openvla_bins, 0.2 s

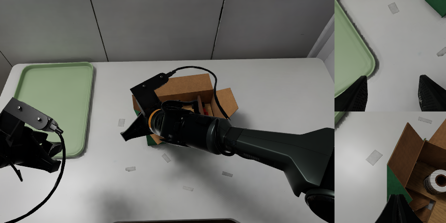R -62 15 645, -38 -5 93, 82 -48 31, 0. L -255 68 531, 28 1 96, 87 41 -26, 42. Camera 698, 0 -53 -85

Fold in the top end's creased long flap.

131 128 127 125 130 130 0 128 128 128 128 128 128 104
